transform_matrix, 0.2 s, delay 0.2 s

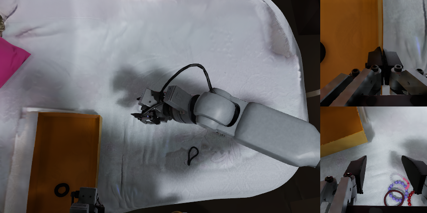R 463 110 167, 30 67 -68, 92 -38 4, 50. L 230 258 25, 57 -2 -82, -10 -99 -5, 4. Camera 125 54 1104, 34 -2 -94, -5 -100 0
right matrix: 0.232 0.925 0.301 0.463 0.640 -0.378 0.669 0.110 0.732 0.038 -0.680 0.167; gripper: 0.050
left matrix: 0.817 -0.102 0.567 0.230 -0.113 -0.993 -0.015 0.258 0.565 -0.052 -0.824 0.025; gripper: 0.004

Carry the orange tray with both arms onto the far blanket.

right matrix: 0.127 0.961 0.245 0.469 0.679 -0.264 0.685 0.159 0.724 0.079 -0.686 0.147; gripper: 0.049
left matrix: 0.813 -0.108 0.572 0.232 -0.115 -0.993 -0.024 0.230 0.571 -0.047 -0.820 0.028; gripper: 0.000
